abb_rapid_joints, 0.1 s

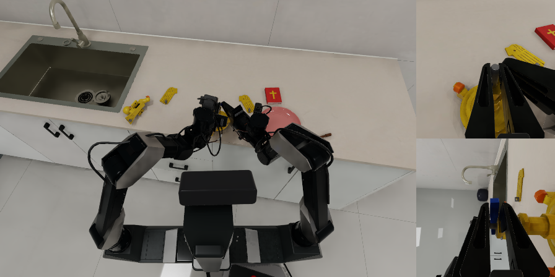R joints 33 120 -41 -79 2 86, 426 -64 109, 84 55 0, 3 -5 -100, 9. L joints -50 121 -73 -36 30 -4, 415 -36 127, 91 -35 -21, -36 -93 -1, 10. Camera -115 -7 798, 50 1 -87, -2 -100 -2
T_ROB_R: MoveAbsJ [33.1,119.8,-40.5,-78.9,1.8,85.8], vmax, fine, tool0;
T_ROB_R: g_MoveTo 9.4;
T_ROB_L: MoveAbsJ [-49.8,120.7,-73.1,-36.1,29.8,-4.1], vmax, fine, tool0;
T_ROB_L: g_MoveTo 9.7;

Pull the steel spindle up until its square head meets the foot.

T_ROB_R: MoveAbsJ [33.2,119.8,-40.5,-78.9,1.6,85.8], vmax, fine, tool0;
T_ROB_R: g_MoveTo 18.2;
T_ROB_L: MoveAbsJ [-49.8,120.7,-73.1,-36.2,29.8,-4.1], vmax, fine, tool0;
T_ROB_L: g_MoveTo 0.0;
